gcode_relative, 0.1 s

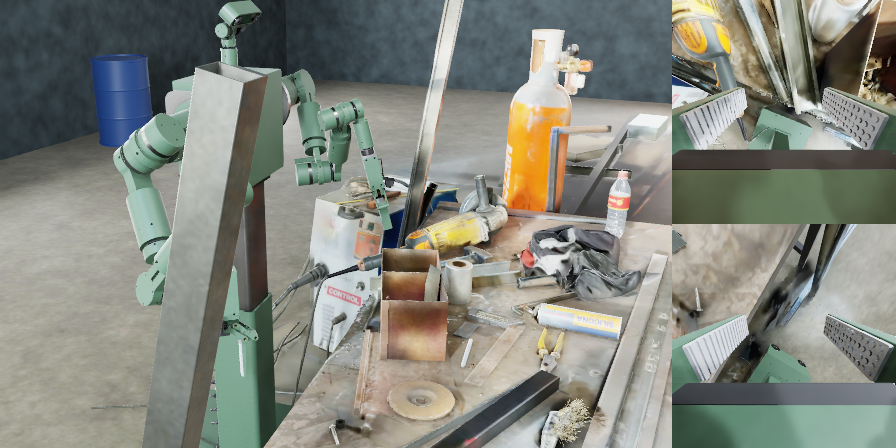R 360 -704 149, 8 -11 -99, -83 -56 0, 85. L 462 126 190, 24 10 -97, 38 -92 0, 85. Base. Camera 956 -1743 892, -31 89 -34, 95 33 0

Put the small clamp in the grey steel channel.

M100 (base) 4.7 2.3 0.0
